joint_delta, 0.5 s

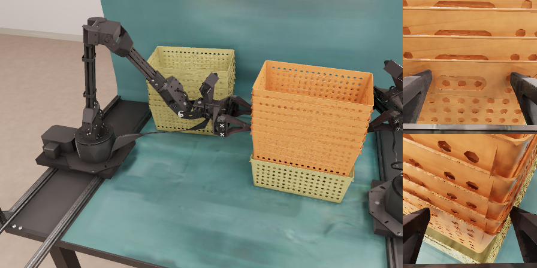R joints -90 -18 52 54 96 -132, 132 -304 208, -41 80 -44, 89 46 0, 70. L joints 15 10 42 21 -56 -13, 74 -23 203, -3 -100 2, -100 3 2, 69. Camera -789 -166 807, 75 26 -60, 30 -95 -4

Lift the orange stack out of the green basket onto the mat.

R510455443544560585499 L505443471497519484499
